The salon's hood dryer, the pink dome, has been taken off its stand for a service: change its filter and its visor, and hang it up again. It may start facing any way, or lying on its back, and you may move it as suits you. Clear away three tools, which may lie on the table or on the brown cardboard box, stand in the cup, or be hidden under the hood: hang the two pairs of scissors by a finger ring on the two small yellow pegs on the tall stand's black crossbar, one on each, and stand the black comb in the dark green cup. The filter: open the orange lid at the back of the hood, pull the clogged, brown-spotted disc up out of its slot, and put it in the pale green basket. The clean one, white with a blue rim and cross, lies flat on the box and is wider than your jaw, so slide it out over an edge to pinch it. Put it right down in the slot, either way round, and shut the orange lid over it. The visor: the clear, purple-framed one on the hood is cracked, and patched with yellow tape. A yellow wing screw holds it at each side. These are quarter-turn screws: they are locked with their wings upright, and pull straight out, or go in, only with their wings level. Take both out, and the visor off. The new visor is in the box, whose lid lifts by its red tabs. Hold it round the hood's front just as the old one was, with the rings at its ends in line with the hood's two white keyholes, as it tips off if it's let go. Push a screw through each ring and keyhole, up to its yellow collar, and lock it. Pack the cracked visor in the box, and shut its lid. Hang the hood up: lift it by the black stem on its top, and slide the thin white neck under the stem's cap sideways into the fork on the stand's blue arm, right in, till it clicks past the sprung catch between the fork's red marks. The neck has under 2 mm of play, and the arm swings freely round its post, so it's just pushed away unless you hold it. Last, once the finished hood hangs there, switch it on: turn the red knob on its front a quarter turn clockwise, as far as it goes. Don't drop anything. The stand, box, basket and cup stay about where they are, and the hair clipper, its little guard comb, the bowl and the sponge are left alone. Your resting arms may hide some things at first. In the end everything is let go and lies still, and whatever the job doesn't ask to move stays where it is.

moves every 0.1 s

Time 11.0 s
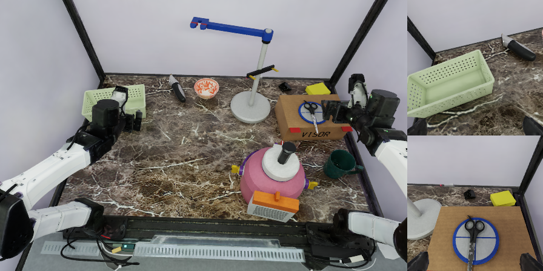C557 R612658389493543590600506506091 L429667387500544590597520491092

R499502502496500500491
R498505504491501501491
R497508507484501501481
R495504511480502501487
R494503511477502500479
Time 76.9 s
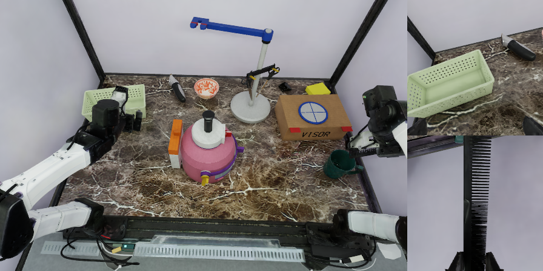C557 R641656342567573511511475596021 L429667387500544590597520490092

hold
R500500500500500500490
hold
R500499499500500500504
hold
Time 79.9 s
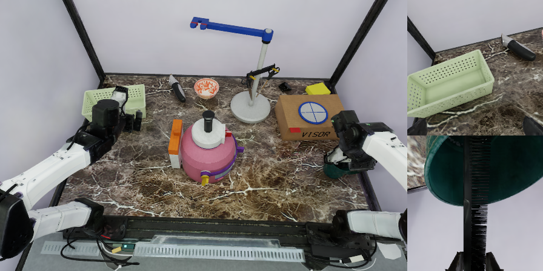C557 R636683345567573511511476596021 L429667387500544590597520490092

hold
hold
R500500499500500500504
R500499499500499500531 L511498495499501498500
R500499500500499500530 L521496490499501497500
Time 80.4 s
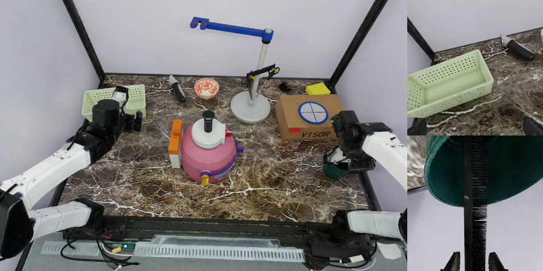C557 R636683345567573511511476596038 L430667387501544590597520489092

R500499500500499500522 L533493483498502495491
L535488480498500494491
L530485481498498494494
L528485480498497494494
L527487479498496495495
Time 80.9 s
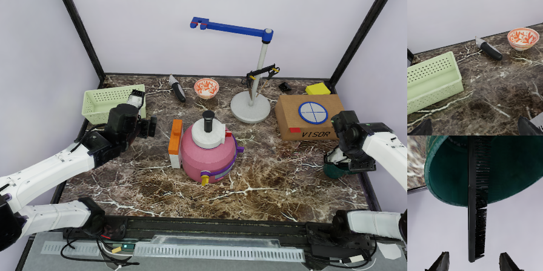C557 R636683345567573511511475596049 L447663379511546588597513481080

L528490478497497495500
L529492478497497496494
L527493479497496497494
L527493478498496497500
R497494499 L528492478499496498494
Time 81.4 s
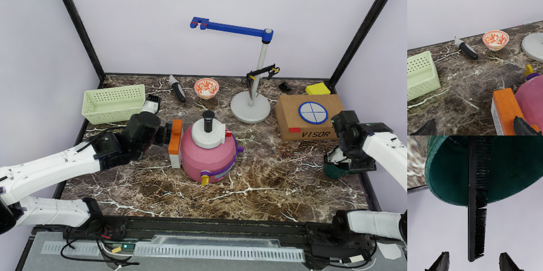C557 R636683345567573511510476596049 L463660369519547586597507475073

R495488499 L527491479500495498494
R493482499 L526491479501495498500
R492473498 L526491480502494498493
R491467497502503501500 L526491479503494498493
R490465495501503500500 L526490480503493499500
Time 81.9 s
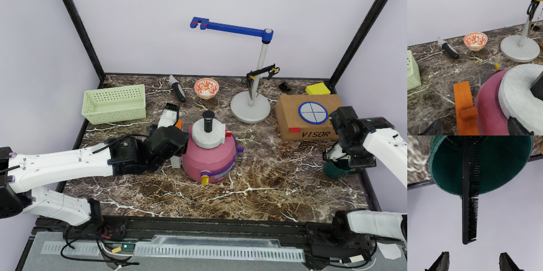C557 R632677346567573514508474596049 L479657358523546585596503472062

R491469493499504500500 L526490481505493499500
R493472492498504500500 L526489482506492499500
R495476491497504499500 L525490482508491499500
R497483492498504499500 L526490486511488499500
R499489493498503499500 L524491491513486499500
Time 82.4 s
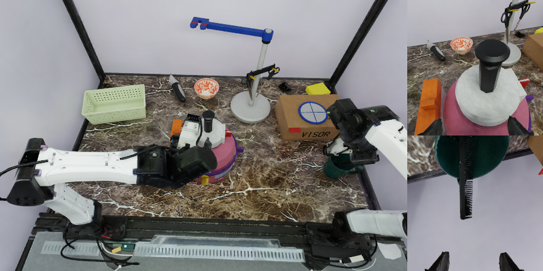C557 R629668345567573515508474596049 L493654349524542588597500474062

R501494494498504500500 L519492496513485499500
R501495497499503500500 L507493500511487500500
R501495498 L499493508511487500500
R501495499 L494493513511488501500
R501496499 L495494515511489501500
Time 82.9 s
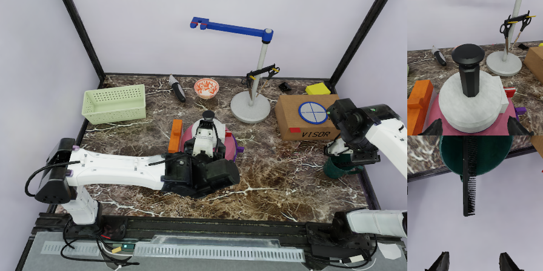C557 R629667344567573513509475596049 L501655348514533593599499485062

R501497499 L495496514509492502500
L494495515507493501500
L493494516505494501500
L492497516505495503500
L493499515504496505500
